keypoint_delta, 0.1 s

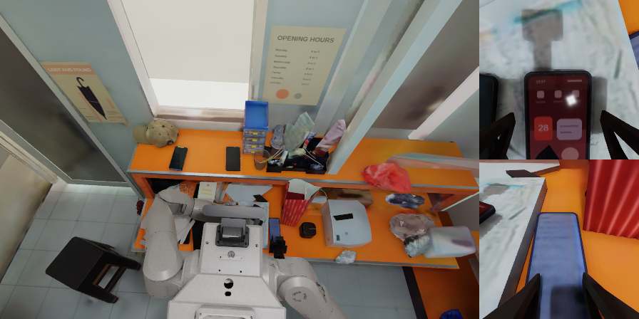R 253 1513 401, 2 44 90, 100 -1 -2, 44. L 100 1475 486, 15 94 30, 90 0 -44, 89. Camera 1536, 2 84 54, 100 -2 0

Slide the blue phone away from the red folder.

R500505486496503499505503499 L500500500504500498496500502
